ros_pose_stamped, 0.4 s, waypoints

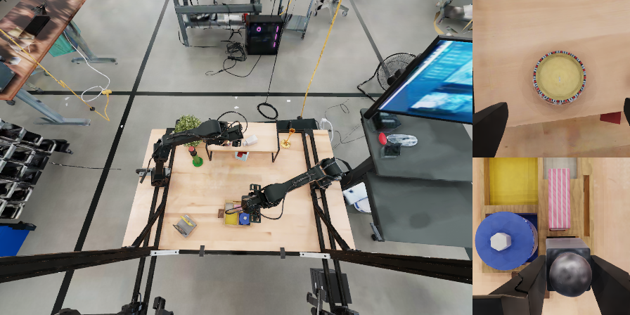R -143 -52 107, 1 34 -94, 100 -4 0, 28. L 161 79 249, 49 -7 -87, -13 -99 1, 79. Camera -302 11 1037, 42 1 -91, 1 -100 0
right_pose: {position: {x: -0.1427, y: -0.0517, z: 0.1066}, orientation: {x: -0.711, y: -0.682, z: -0.123, w: 0.122}}
right_gripper: {position: 0.0279}
left_pose: {position: {x: 0.1613, y: 0.0787, z: 0.2490}, orientation: {x: 0.964, y: -0.063, z: 0.257, w: 0.021}}
left_gripper: {position: 0.0786}

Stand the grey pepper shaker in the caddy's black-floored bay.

right_pose: {position: {x: -0.1413, y: -0.0499, z: 0.0989}, orientation: {x: -0.712, y: -0.681, z: -0.123, w: 0.120}}
right_gripper: {position: 0.0168}
left_pose: {position: {x: 0.1613, y: 0.0787, z: 0.2489}, orientation: {x: 0.964, y: -0.063, z: 0.257, w: 0.022}}
left_gripper: {position: 0.0798}
